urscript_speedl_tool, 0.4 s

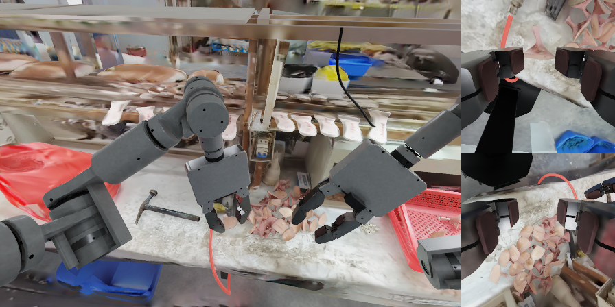R 219 535 370, -55 84 -3, -77 -50 40, 71. L 4 605 433, 13 99 3, 93 -14 35, 48. Base. Camera 701, 0 60 80, 100 -1 0

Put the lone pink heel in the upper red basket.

speedl(in_tool([0.000, 0.000, 0.000, 0.00, 0.00, 0.00]), a=5) # right
rq_move(77) # right
speedl(in_tool([-0.025, 0.008, 0.017, -0.07, -0.16, -0.30]), a=5) # left
rq_move(137) # left
set_base([0.000, 0.000, 0.000])
